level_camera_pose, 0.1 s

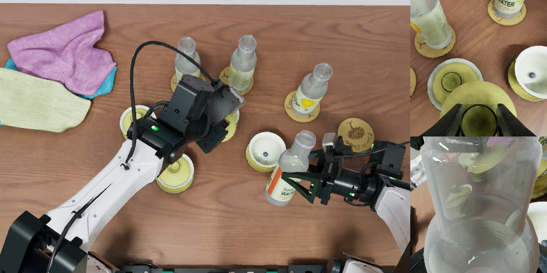R 199 775 211, -91 22 35, 42 50 76, 61. L 46 748 308, 52 73 43, 63 1 -77, 27. Camera 913, 2 94 34, 100 -2 0
R550694303409522535542550576061 L511687327552573543563501423027

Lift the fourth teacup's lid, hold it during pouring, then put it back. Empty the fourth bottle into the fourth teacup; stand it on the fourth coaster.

R558693304417520552556537574049 L517689324552574542564499423015
